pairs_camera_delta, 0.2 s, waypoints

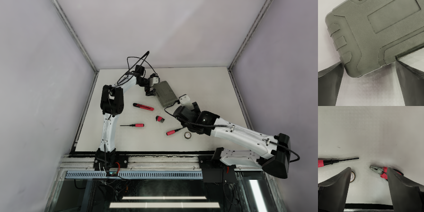R 174 56 754, 7 -31 95, 88 -43 -20, 62. L -29 -128 1024, 79 20 58, -1 95 -31, 88. Camera 851, -3 -51 -86

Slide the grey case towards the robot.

R: rotation rx=+0.0 ry=+0.0 rz=+0.0 grip=-1 | L: position x=+55 y=+23 z=-22 rotation rx=-1.5 ry=+2.1 rz=+2.8
